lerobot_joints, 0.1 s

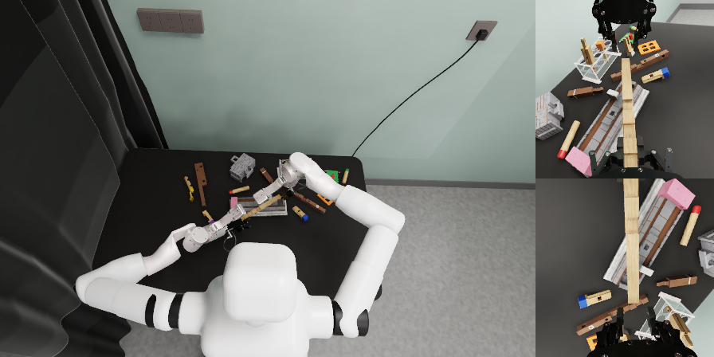R joints 99 29 -97 -84 8 17 74, 496 -75 202, 18 14 -97, 78 58 23, 30. L joints -34 64 61 -127 -46 27 6, 403 65 159, 60 -62 -50, -78 -58 -22, 16. Camera -137 -11 1309, 53 0 -85, 3 -100 3
{"right_j1.pos": 99.0, "right_j2.pos": 28.9, "right_j3.pos": -97.4, "right_j4.pos": -83.7, "right_j5.pos": 8.0, "right_j6.pos": 17.2, "right_j7.pos": 74.4, "right_grip.pos": 42, "left_j1.pos": -34.0, "left_j2.pos": 64.2, "left_j3.pos": 61.2, "left_j4.pos": -127.2, "left_j5.pos": -46.0, "left_j6.pos": 26.8, "left_j7.pos": 6.2, "left_grip.pos": 22}

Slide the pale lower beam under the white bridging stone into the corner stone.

{"right_j1.pos": 98.4, "right_j2.pos": 28.7, "right_j3.pos": -97.9, "right_j4.pos": -83.5, "right_j5.pos": 7.9, "right_j6.pos": 17.0, "right_j7.pos": 73.6, "right_grip.pos": 42, "left_j1.pos": -34.0, "left_j2.pos": 64.2, "left_j3.pos": 61.2, "left_j4.pos": -127.2, "left_j5.pos": -46.0, "left_j6.pos": 26.8, "left_j7.pos": 6.2, "left_grip.pos": 0}
